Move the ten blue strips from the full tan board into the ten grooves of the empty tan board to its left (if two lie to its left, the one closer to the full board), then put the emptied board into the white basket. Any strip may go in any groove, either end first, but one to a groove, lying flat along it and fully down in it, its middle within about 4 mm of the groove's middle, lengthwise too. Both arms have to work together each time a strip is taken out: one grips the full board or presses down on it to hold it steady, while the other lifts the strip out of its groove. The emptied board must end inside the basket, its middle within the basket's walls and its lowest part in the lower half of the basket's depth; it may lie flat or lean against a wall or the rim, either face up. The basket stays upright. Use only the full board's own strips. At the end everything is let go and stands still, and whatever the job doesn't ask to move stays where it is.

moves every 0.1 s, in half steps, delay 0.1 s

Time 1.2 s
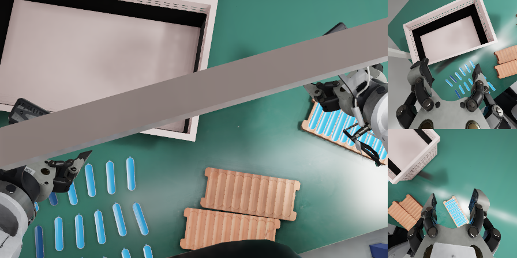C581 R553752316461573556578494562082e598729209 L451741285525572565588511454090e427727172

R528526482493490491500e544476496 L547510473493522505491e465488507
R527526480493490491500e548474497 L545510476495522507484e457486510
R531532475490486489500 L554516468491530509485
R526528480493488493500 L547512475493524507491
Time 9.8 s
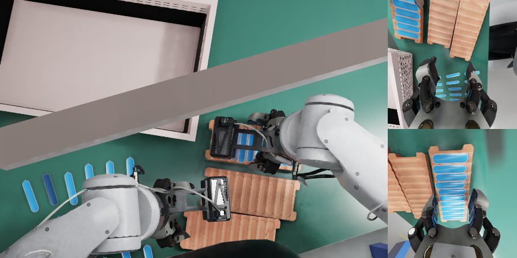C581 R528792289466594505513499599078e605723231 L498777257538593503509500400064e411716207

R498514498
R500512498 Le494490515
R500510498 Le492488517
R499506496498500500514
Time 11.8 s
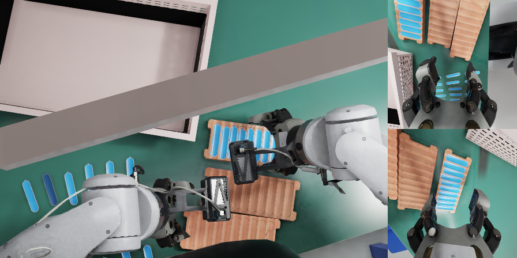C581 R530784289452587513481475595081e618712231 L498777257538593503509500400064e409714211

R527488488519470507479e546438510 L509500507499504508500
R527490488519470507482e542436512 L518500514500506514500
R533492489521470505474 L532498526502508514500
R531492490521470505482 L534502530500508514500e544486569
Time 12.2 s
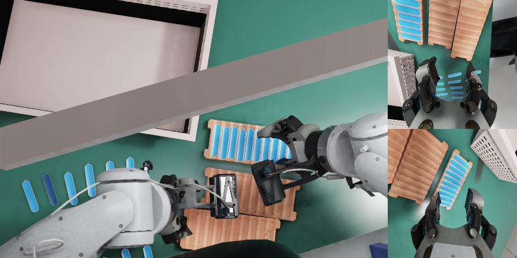C581 R534781288443581514463460584057e626701231 L500777259531595502507500400064e413714216

R530496484519470505474 L537500535500508514500e547478576
R528498484519470507482 L534500542502508516500
R530500486519470507474 L534502542502508516500
R530502486519470505482 L532504540500508516500e556468565
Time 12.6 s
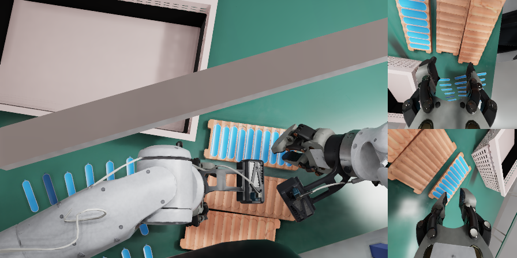C581 R539779285434574512448443563021e631692232 L507778266519598500500500400064e425711230

R533504487519472505480 L526504545500508516500e552456567
R530504486517472508488 L517504552504508518500
R530508486519470507500 L513506551502508516500
R528510486519470507500 L511506549500508516500e555456545
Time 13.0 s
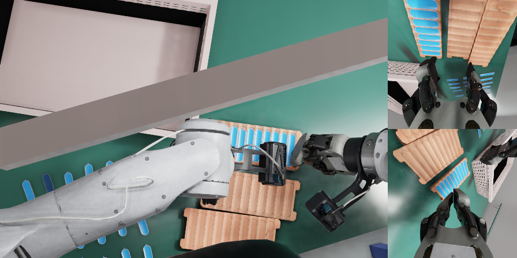C581 R544779283427568508440431541000e633688232 L512779275508600499494500400064e437704240

R524516486517472508500 L503506552502506516500e555450545
R519520489517474506500 L496506555504506516500
R509514495511484505500 L497506535502504512500
R502512498509486505500 L500506526501502508500
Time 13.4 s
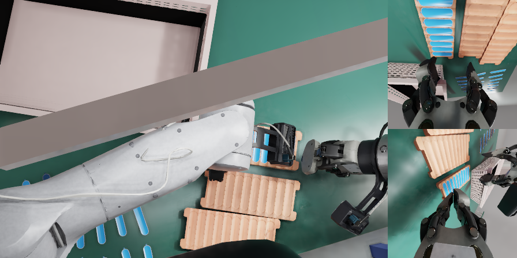C581 R548782281423564502438425523000e633689232 L512781283499600500491500400064e446699246

R500514498511484505500 L497508525501502506500e527470518
R500514500509486505500 L495508525e523468519
R500510500507490505500 L492504527503502508500
R500506500506494503500 L496504517
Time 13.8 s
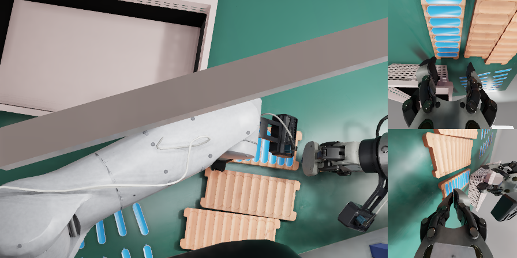C581 R548784280421561499439422511000e631692232 L512783288496600500489499401064e451695248

R498506498506490503500 L499504510
R498508498508486503500 L495508511
R498508500509486505500 L495510511
R498506498509486505500 L497512508e509488507
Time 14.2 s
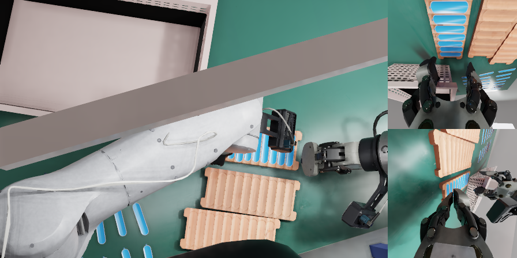C581 R548785280420560496440420502000e630695232 L512784290494600500489499401064e454694249

R498506500506490503500 L499510506e507486507
L495502509
L497498505
hold
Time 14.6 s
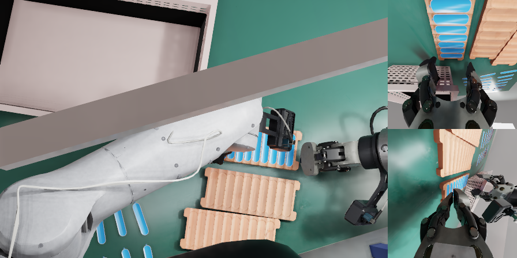C581 R548786280419558494442419496000e629697233 L512786290494600500489499401064e455693249

hold
hold
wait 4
R502512498 L500508500
R503522495 L500514502500502498500
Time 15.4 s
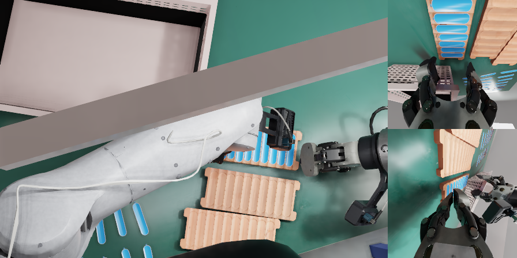C581 R548787280419558493442419495000e628697233 L512786291494600500489500401064e455693249

R501526496 L500524500
R502522498 L502526500
R500516500500502500500 L504522497
R500510502 L502518498500502498500
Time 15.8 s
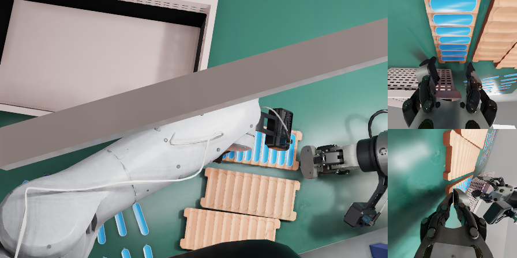C581 R548791279419558493442419495000e627700233 L512789291495600500488500401064e456694248

R500506500 L500516498
R500504500 L498514498
R500504500 L498512500
L504510497
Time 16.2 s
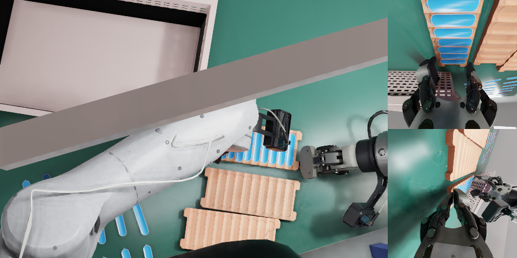C581 R548792280419558494442419496000e627701233 L511792291496600500488500401064e457695248

R500504500 L502510498
R500504500 L502508498
L500508498
R500502502 L502508498
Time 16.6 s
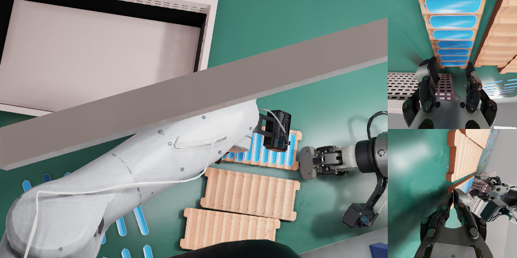C581 R548793279419558494442419496000e626701233 L512794291496600500488500401064e458696247

L502506498
L501504496
L501504496
L501504496
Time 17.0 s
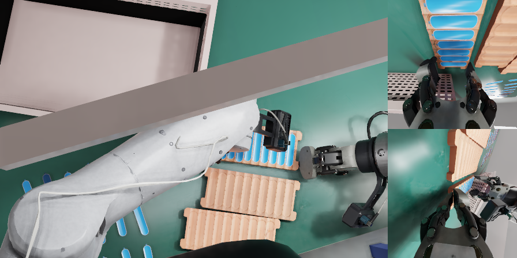C581 R548793280419558494442418496000e626701233 L512794292496600500487500401062e459696247

L501504496
L501504496
L501504496
L501504496
L501504496
L501504496
L501504496
L501504496
L501504496
R500502500 L501504496
L501504496
L501504496
R500504500 L501504496
L501504496
L501504496
L501504496
L501504496
L501504496
L501504496
L501504496
L501504496
L501504496
L501504496
L501504496
L501504496
L501504496
L501504496
L501504496
L501504496
L501504496
L501504496
L501504496500500500488
L501504496500500500488
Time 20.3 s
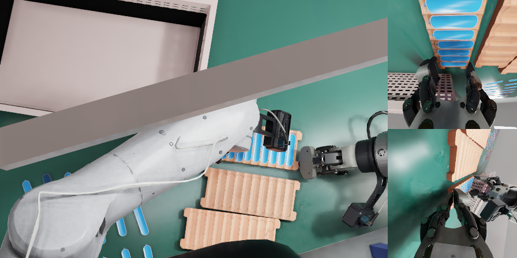C581 R548793280419558493442418496000e626701233 L512794292496600501488500401061e459696247

L501504494498502500492
L501504492498502500495
L501504492498500498495
L501504492498500498495
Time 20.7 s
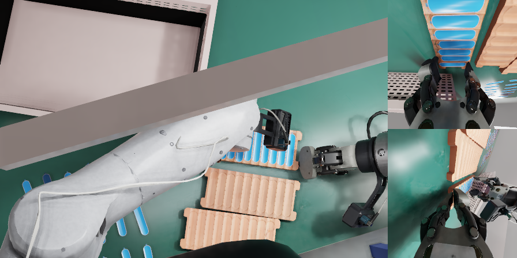C581 R548793280419558493442418496000e626701233 L512794292496600501487501401056e459696247

L499492494498500500505
L497480494
L516474488499500496500
L535474479501500492500
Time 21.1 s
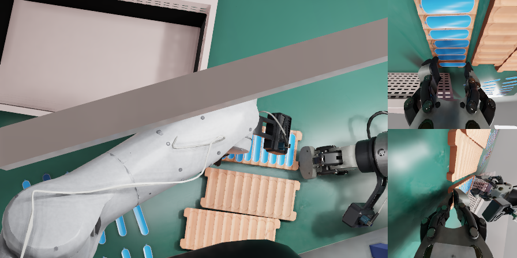C581 R548793280419558493442418496000e626701233 L512792290496600499487499401056e457695248

L550478465501502490500
L553482460501500492500
L555484458499500494500
R500502500 L558490455499502494500
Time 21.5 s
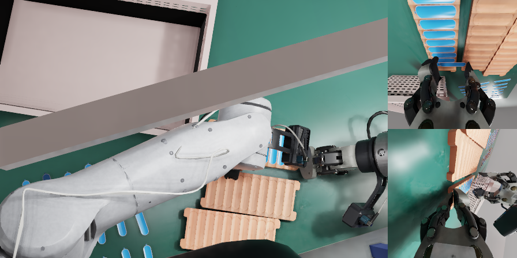C581 R548793280419558493442418496000e626701233 L522788281502600499487499401056e456696247

L560494455499502492500
R500500500 L556498456499502494500
L553502458501500494500e522522483
L547506463e522522481
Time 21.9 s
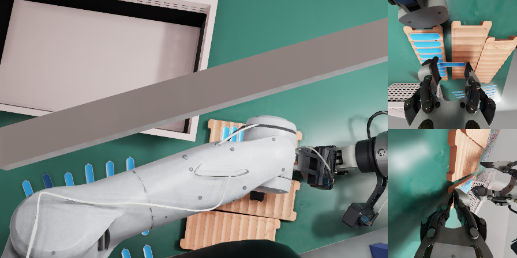C581 R548793280419558493442419496000e626701233 L534788272507600499486500401056e460698245

L540506468499500496500
L531504479499500496500
L522504485
L513502492
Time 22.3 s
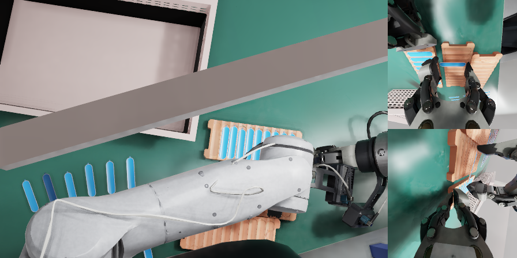C581 R548793280419558493442419496000e626701233 L540789267510600497486499401056e463701243

L513500494502500498500
L512502496501500496500
L513502494
L511502494
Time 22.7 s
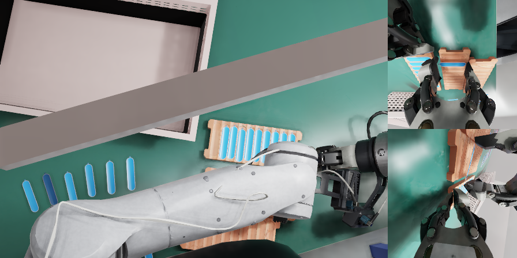C581 R548793280419558493442419496000e626701233 L543790265512599497486499401056e465702242

L511502494502500498500
L511502494e501514490
L508502497500500498500e501514490
L506500497
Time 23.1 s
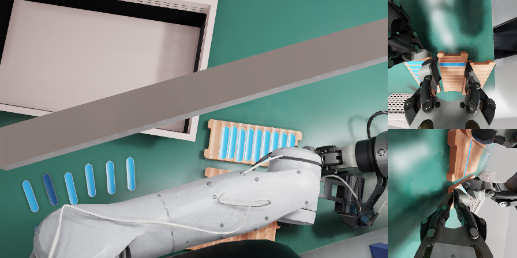C581 R548793280419558493442419496000e626701233 L545791263513599497485499401056e465703241

L501500504
L501498506
L501498506
L501498506
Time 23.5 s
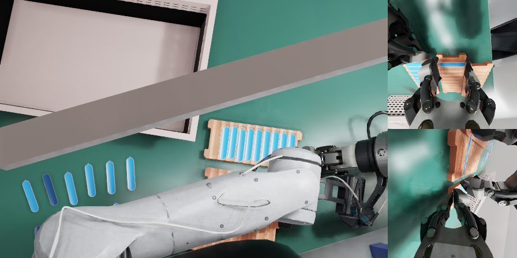C581 R548793280419558493442419496000e626701233 L545791263513599496486498401056e466704240

L501498504
L501498504
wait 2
L500508502
L502516502503500504500
L500516498
L501510496
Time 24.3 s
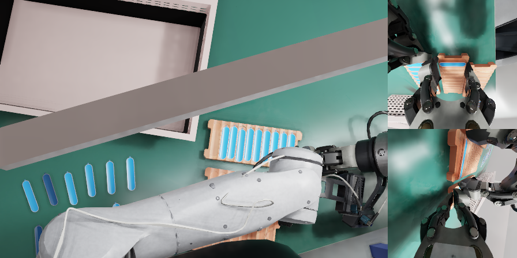C581 R548793280419558494442419496000e626701233 L545792264512599498486500401056e467704240

L500508498500500500514
L500504498
L500502500500500500496
L499502504500500500490
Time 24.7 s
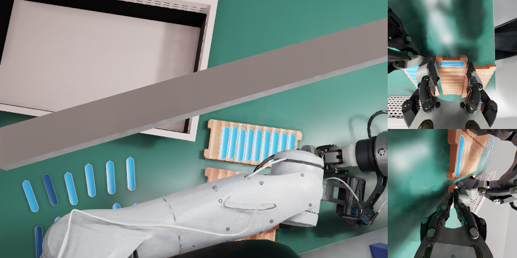C581 R548793280419558494442419496000e626701233 L545793263512599498485500401064e468704239

Le501510492
L500498502500500500505e499510492
L501492496498498498506
L498484498
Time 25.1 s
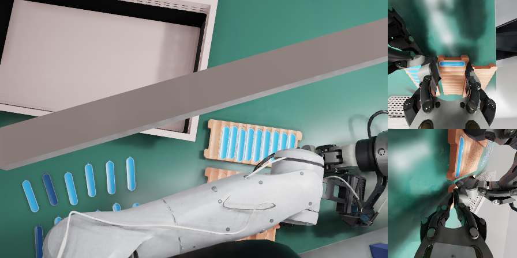C581 R548793280419558494442419496000e626701233 L545793263512599498486500401060e467705239

L482480517
L468480533
L452484547
L449484552
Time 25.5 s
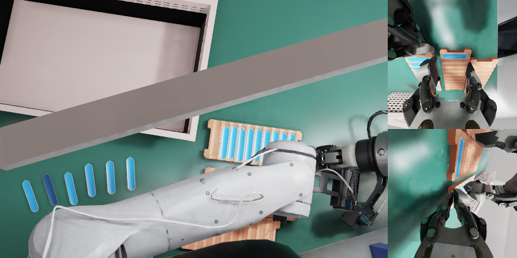C581 R548793280419558494442419496000e626701233 L541789267512599497486499401062e463704241

L450486549
L450492549
L448498550
L448500550
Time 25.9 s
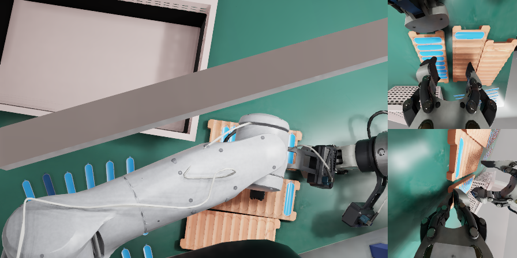C581 R548793280419558494442419496000e626701233 L531787276513599497485499401062e456702244

L452504545
L459506540502498502500
L463508536
L472506528
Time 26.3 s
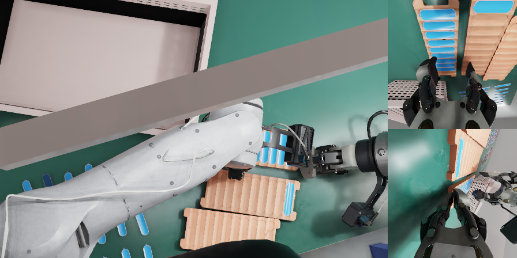C581 R548793280419558494442419496000e626701233 L522788285512599498486500401062e452700245

L475506524
L482504515
L486504512
L486504512
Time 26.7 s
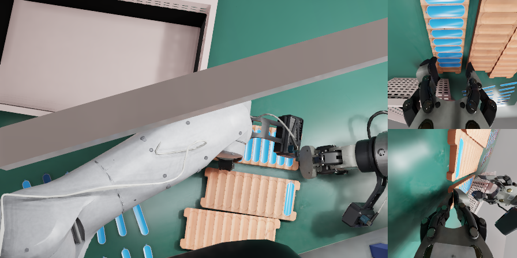C581 R548793280419558494442419496000e626701233 L519789288512599498487500401062e451699246

L484506514
L486506512
L486506512
L486506512
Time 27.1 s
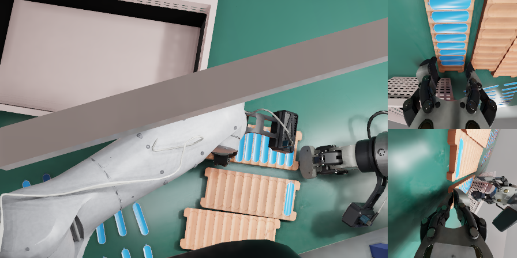C581 R548793280419558494442419496000e626701233 L517790290512599498487500401062e451699246

L489504508
L494502503e501492504
L496502501e501494504
L494500503
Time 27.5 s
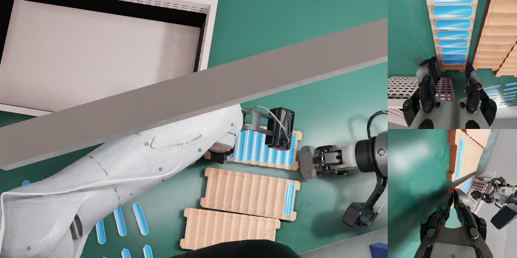C581 R548793280419558494442419496000e626701233 L516791291512599498487500401062e451698246

hold
hold
hold
hold
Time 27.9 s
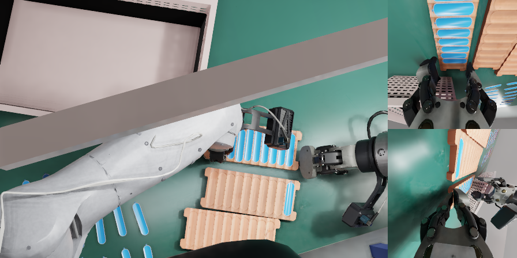C581 R548793280419558494442419496000e626701233 L516791291512599498487500401062e451698246

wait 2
L501510496
R500502500 L503518492498498500500
L503516492
R500504500 L501510496
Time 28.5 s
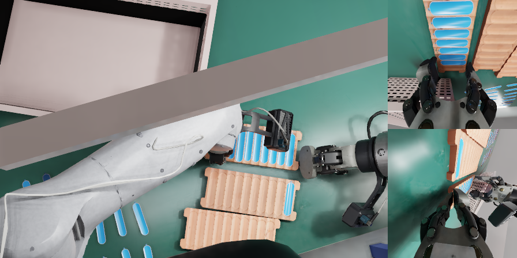C581 R548793280419558494442419496000e626701233 L516793290512599498487499401062e452699246

L500508500
L502508500
L502506500500500500488
L502504498500500500488
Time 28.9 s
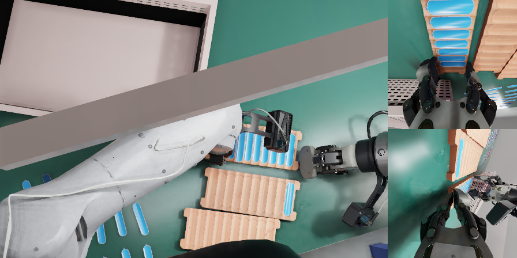C581 R548793280419558494442418496000e626701233 L516794291512599498488500401059e453699246

L501504496500500500492
L501504494500500500494
L501504494498502500494
L501504494498502498494
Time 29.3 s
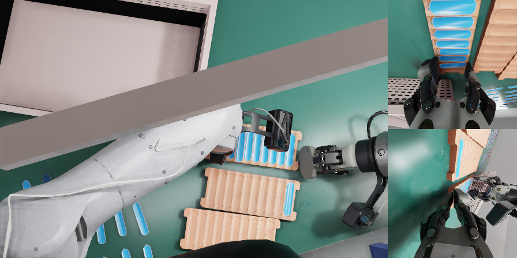C581 R548793280419558494442418496000e626701233 L516794291511599499487500401057e452699246

L499490494500500498504
L497478494
L512474488e489486510
L527476480e497488508
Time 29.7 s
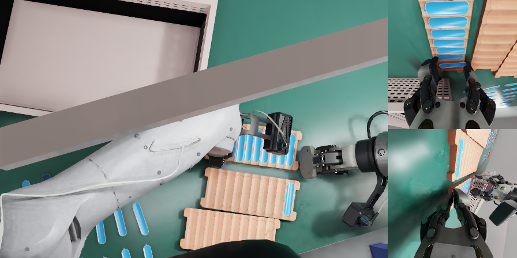C581 R548793280419558494442418496000e626701233 L516792289512599498487499401057e450699246

L539480462
L548480455
L545486457
R500502500 L545492457500502498500
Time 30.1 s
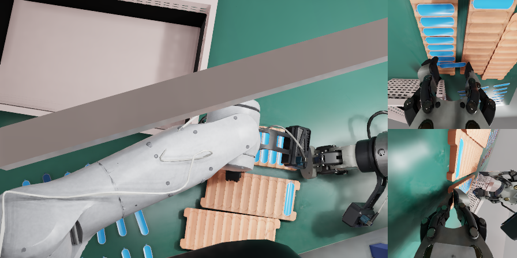C581 R548793280419558494442418496000e626701233 L525788281512599498487500401057e452699246

R500500500 L548498453
L546498455
L539502462498504498500
L532506469e520518485
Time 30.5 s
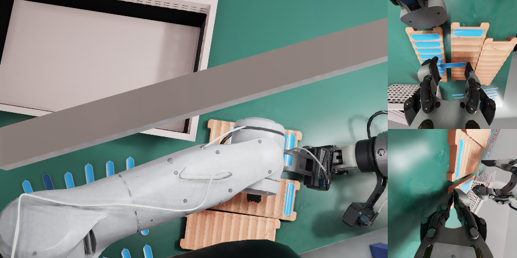C581 R548793280419558494442419496000e626701233 L533788272513599497486499401057e456701244

L528508472e520520483
L527506474
L522504483
L511502490
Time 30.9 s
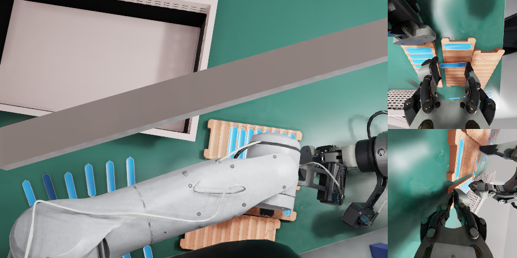C581 R548793280419558494442419496000e626701233 L538789267513599497486499401057e459703242

L507502493
L509504493
L511504490
L509504493
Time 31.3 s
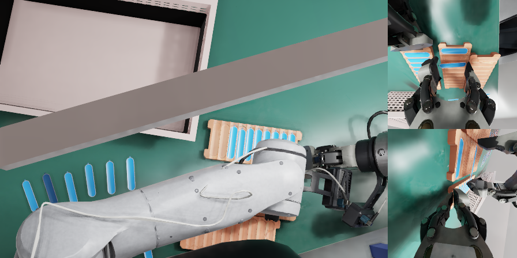C581 R548793280419558494442419496000e626701233 L539790266513599497486499401057e460704241

L509504493
L511502492
Re503492508 L508500497
Re503492508
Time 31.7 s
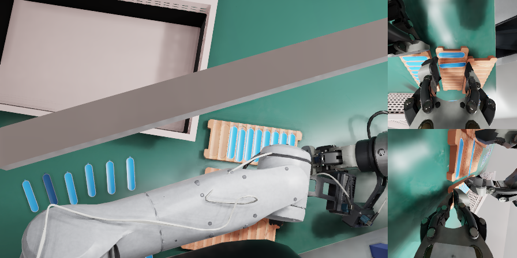C581 R548793280419558494442418496000e626701233 L541790264513599497486499401057e462704241

hold
hold
hold
L500510500502502498500
L502522500502504498500
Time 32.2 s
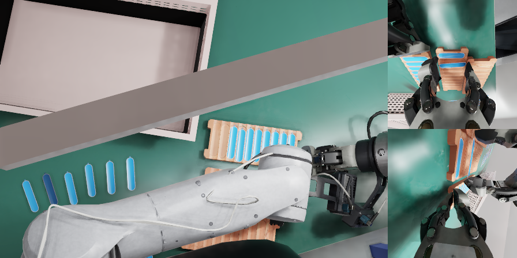C581 R548793280419558494442419496000e626700234 L542791264514599498485500401057e462705241

L498522498
L498512500
L500504500500502500514
hold
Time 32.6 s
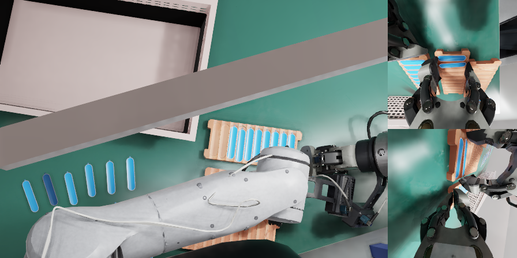C581 R548793280419558494442419496000e626700234 L541794264514599497484500401058e463705240

L500502500500500500496
L498502500500498500489
L498502500
L497502496498500500504
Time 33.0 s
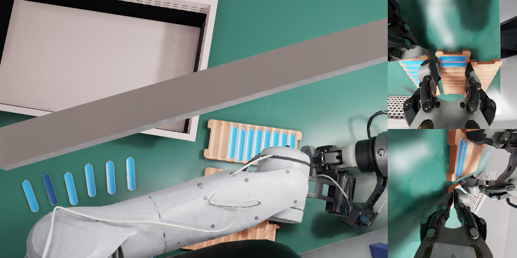C581 R548793280419558494442419496000e626700234 L542794264514599498484500401059e463705240

L497492496e497508494
L498484498e495508495
L488476518
L473472538499498496500
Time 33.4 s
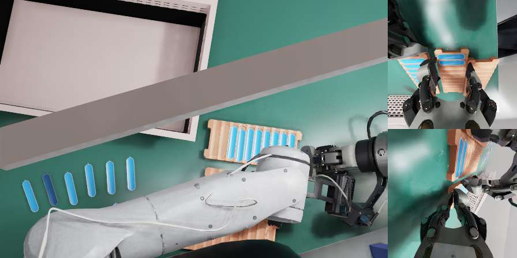C581 R548793280419558494442419496000e626700234 L541791264514599496483499401063e460705240

L457476556
L454482561501496496500
L456484561
L469488541
